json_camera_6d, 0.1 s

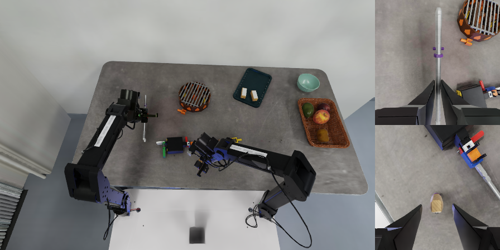R 68 166 954, -25 36 90, 51 -74 43, 46. L -192 -40 939, 18 -1 98, 98 5 -18, 7. Camera 979, 2 -49 -87
{"right": {"position": [0.068, 0.166, 0.954], "rotation": [-0.824, -0.566, -0.003, 0.509, -0.744, 0.433], "gripper": 0.046}, "left": {"position": [-0.192, -0.040, 0.939], "rotation": [0.043, -0.999, -0.019, 0.983, 0.046, -0.178], "gripper": 0.007}}

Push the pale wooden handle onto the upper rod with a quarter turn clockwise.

{"right": {"position": [0.068, 0.168, 0.955], "rotation": [-0.829, -0.560, -0.002, 0.503, -0.745, 0.438], "gripper": 0.046}, "left": {"position": [-0.192, -0.040, 0.939], "rotation": [0.043, -0.999, -0.020, 0.983, 0.046, -0.178], "gripper": 0.000}}
